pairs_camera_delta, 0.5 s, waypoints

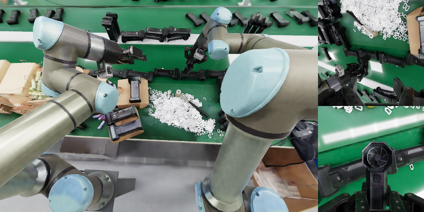R 181 -255 868, -23 32 92, -91 -39 -9, 31. L -83 -184 595, 61 -4 79, -79 2 62, 66. Camera 766, -3 -43 -90

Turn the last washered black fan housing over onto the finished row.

R: position x=-8 y=+87 z=-114 rotation rx=+26.5 ry=-21.2 rz=-35.4 grip=-31 | L: position x=+141 y=-16 z=+86 rotation rx=-5.6 ry=+19.1 rz=+2.8
